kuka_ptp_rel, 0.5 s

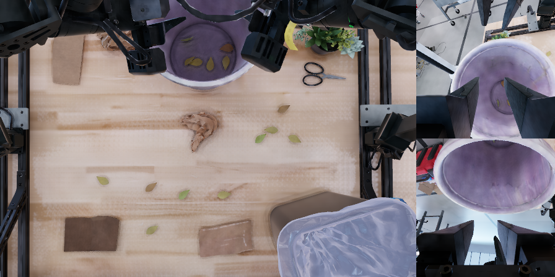R joints -28 101 127 -74 0 -10, 198 -87 370, 32 59 -74, -93 35 -12, 31. L joints 24 106 125 -60 0 25, 196 18 360, 30 -69 -65, -94 -11 -31, 31. Camera -12 -25 856, 2 -1 -100, -1 -100 1

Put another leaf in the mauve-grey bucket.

R: PTP_REL {A1 3.34, A2 -10.41, A3 -1.81, A4 -4.97, A5 -0.86, A6 9.52}
R: GRIP(43.6)
L: PTP_REL {A1 -4.81, A2 -9.09, A3 -0.93, A4 -6.23, A5 -0.01, A6 1.62}
L: GRIP(43.5)
